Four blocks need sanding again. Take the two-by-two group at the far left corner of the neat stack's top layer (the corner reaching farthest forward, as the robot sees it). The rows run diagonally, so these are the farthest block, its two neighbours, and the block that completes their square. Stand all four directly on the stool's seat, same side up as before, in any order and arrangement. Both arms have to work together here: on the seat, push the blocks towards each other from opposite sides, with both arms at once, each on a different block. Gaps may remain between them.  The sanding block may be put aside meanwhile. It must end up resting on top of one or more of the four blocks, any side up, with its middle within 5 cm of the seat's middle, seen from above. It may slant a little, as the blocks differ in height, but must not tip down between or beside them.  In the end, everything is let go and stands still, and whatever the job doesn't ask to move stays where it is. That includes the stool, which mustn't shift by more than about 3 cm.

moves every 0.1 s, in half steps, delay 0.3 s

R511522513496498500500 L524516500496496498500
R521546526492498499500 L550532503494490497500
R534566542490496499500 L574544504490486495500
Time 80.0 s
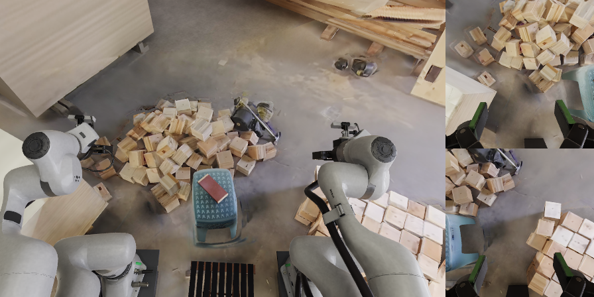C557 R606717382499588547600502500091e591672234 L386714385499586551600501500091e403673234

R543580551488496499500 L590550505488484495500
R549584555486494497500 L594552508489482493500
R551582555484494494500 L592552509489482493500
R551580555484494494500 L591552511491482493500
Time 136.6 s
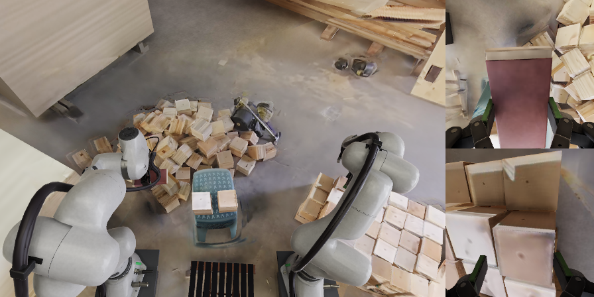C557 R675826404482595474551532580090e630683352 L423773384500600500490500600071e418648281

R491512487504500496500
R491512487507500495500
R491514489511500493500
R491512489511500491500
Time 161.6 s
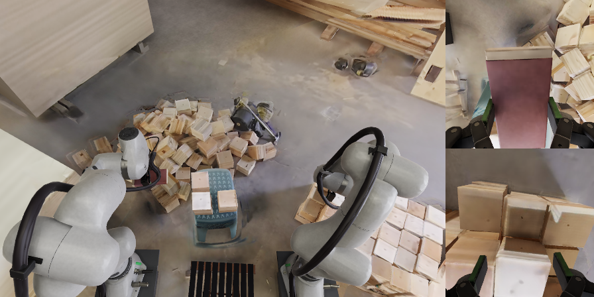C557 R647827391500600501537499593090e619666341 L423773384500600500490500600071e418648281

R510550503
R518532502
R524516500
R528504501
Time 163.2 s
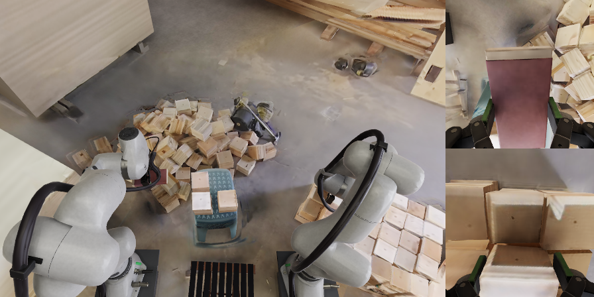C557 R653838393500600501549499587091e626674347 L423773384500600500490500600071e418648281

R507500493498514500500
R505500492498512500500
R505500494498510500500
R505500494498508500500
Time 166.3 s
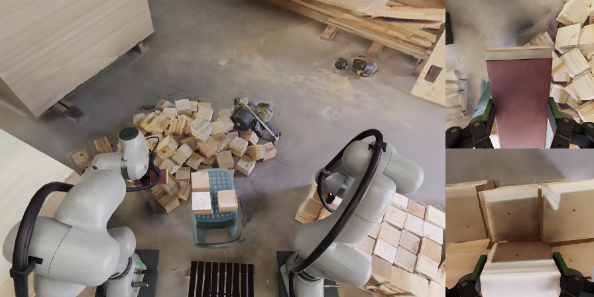C557 R654838391500600500557500582089e625673346 L423773384500600500490500600071e418648281

R499358492
R497390488
R495424485
R495456485
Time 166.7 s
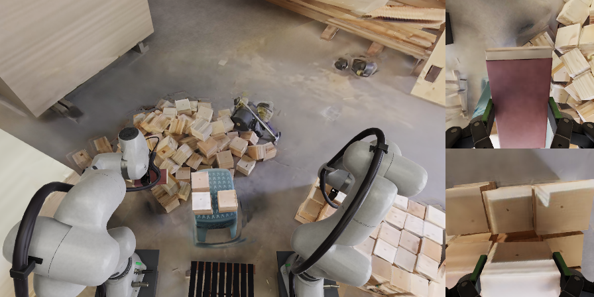C557 R655825393499600500557501582089e621667341 L423773384500600500490500600071e418648281

R497476486
R501482490
R503480494
R504480498
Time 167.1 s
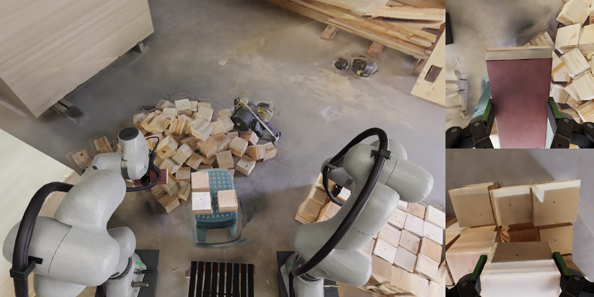C557 R654818392499600500558501582089e618661335 L423773384500600500490500600071e418648281

R504482500
R502490500
R502496498
hold
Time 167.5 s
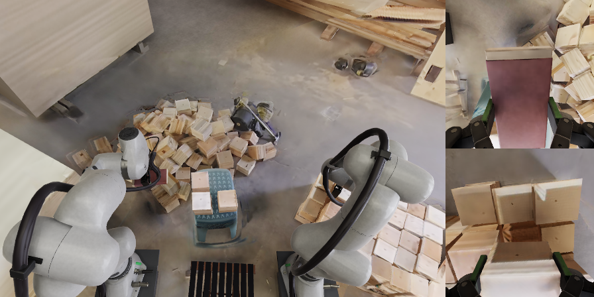C557 R654816392499600501557500582089e617660334 L423773384500600500490500600071e418648281

R502506500
R502506500
R502506502
R502506502
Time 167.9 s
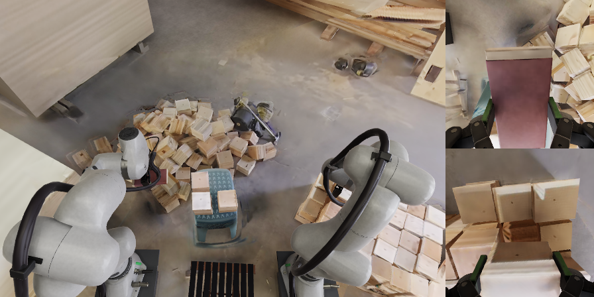C557 R654815391500600501557499582089e616659333 L423773384500600500490500600071e418648281

R502506502
R502506502
R502506502
R502506502
R473498507498506500490
R447492511498512500490
R420486516500516500490
R404478516500518500490
R398470514500518500490
R400462510502518498490
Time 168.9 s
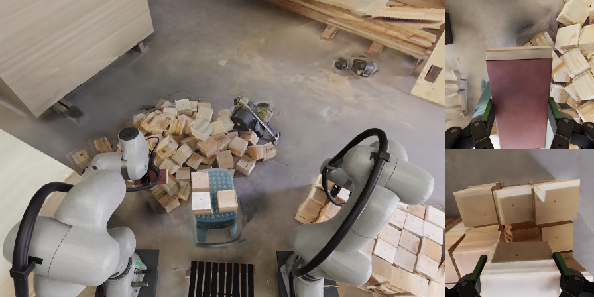C557 R650816393500600500561500579089e614659334 L423773384500600500490500600071e418648281

R405456506502520498490
R407454503502520498490
R407456503502520498490
R407456503500518500490
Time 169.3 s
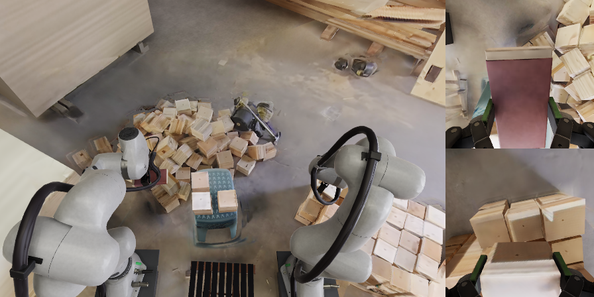C557 R635814396500600500569500573089e608657334 L423773384500600500490500600071e418648281

R407458503500518500490
R407458503500518500490
R407460505502520500490
R405460504502520500490
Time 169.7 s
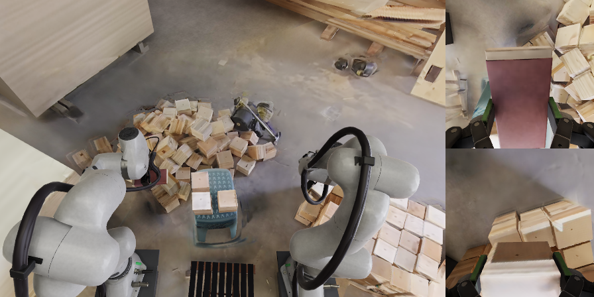C557 R621811398500600499576500565089e602655331 L423773384500600500490500600071e418648281

R403460504502518500490
R401460506500518500490
R401460506500518500490
R401460506500518500490
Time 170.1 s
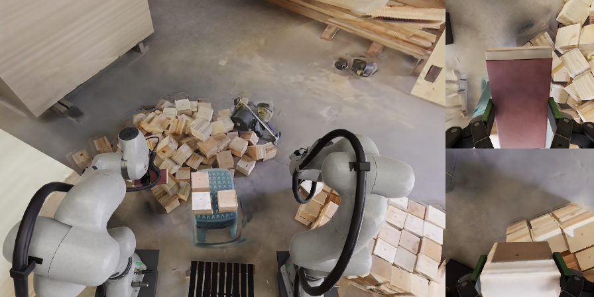C557 R608807401500600500582500557089e597653329 L423773384500600500490500600071e418648281

R402460510502518500490
R402460512502518500490
R404460516500518500490
R404460516500518500490
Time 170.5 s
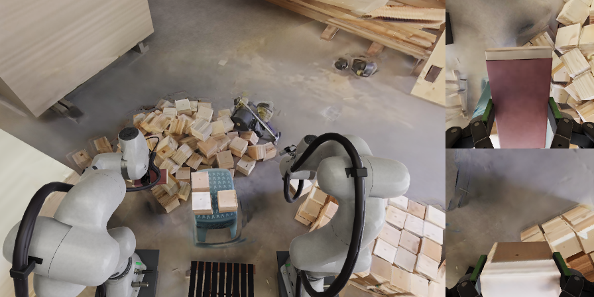C557 R594804402501600499588500548089e593652327 L423773384500600500490500600071e418648281

R402460518500520500490
R402462518500520500490
R402462518500518500490
R402462518500518500490
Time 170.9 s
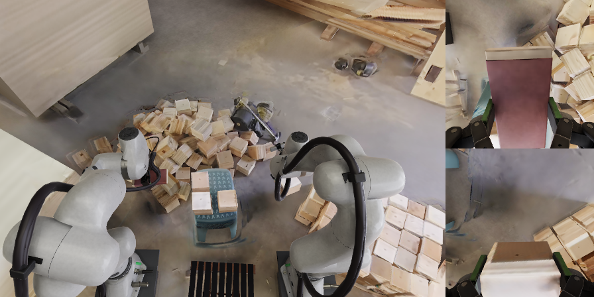C557 R581801404501600499592499539089e589651325 L423773384500600500490500600071e418648281

R402462518500518500490
R402464518500518500490
R400466518500518500490
R400468518500518502490
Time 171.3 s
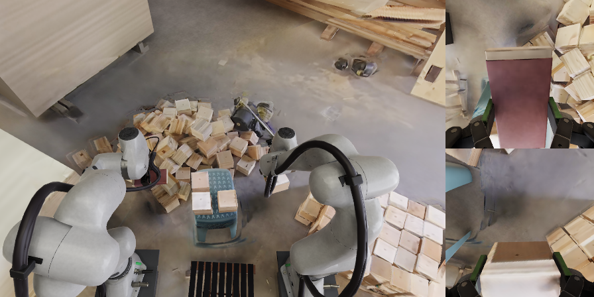C557 R567797406501600499596499529089e586651324 L423773384500600500490500600071e418648281

R398472518500520502490
R398476518498520502490
R394482515498518502490
R392488515498516500490
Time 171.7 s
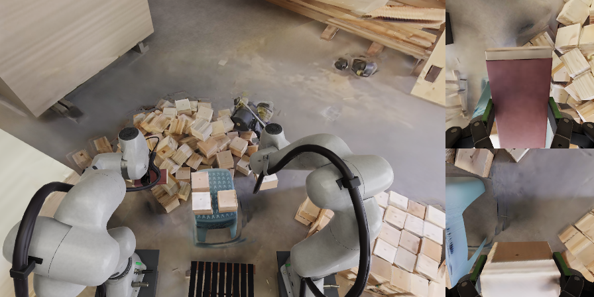C557 R554792408501600500598499519089e583651324 L423773384500600500490500600071e418648281

R390494511498510500490
R389498507
R387500503
R387502501
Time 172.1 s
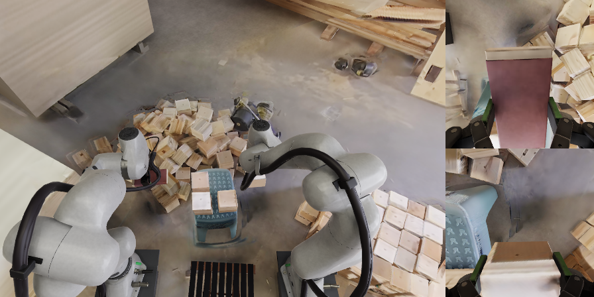C557 R540789409502600501600498510089e580652325 L423773384500600500490500600071e418648281

R388502499
R388504497
R394514495
R402524494
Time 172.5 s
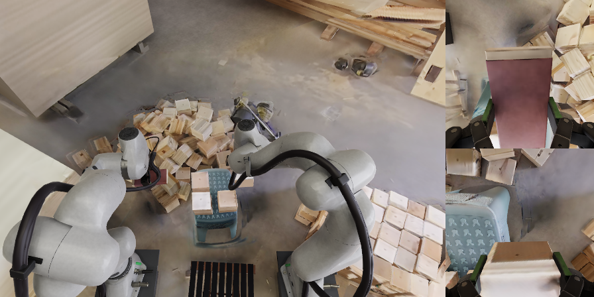C557 R526789408502600501600498509089e576654327 L423773384500600500490500600071e418648281

R426526494
R448538497
R462542498
R470544501
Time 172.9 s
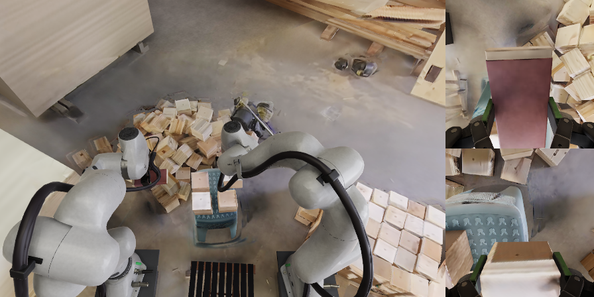C557 R514791406502600501600498509089e572656330 L423773384500600500490500600071e418648281

R472534503
R472530503
R474526503
R475524506
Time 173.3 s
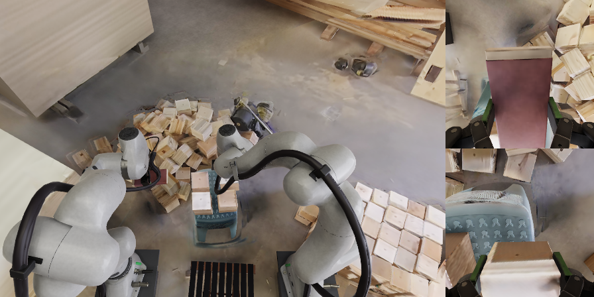C557 R512796405503600499600497509088e569659333 L423773384500600500490500600071e418648281

R477520506
R477520506
R477520506
R479522506
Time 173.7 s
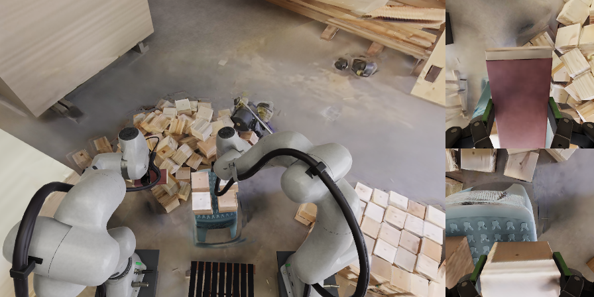C557 R511800405502600499600498509088e568660335 L423773384500600500490500600071e418648281

R479518506
R479514506
R479508506
R479504506
